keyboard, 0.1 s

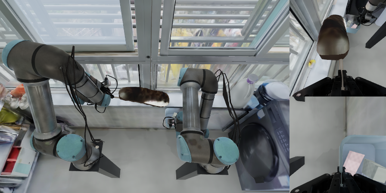R 248 1344 506, 0 99 14, 3 -14 99, 4. L -265 1023 619, 39 91 8, 20 0 -98, 6. Camera 1310, -2 86 52, 100 2 0

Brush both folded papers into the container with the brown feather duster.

R> d2 r2 s1 x4 L> a5 f2 w1 x6
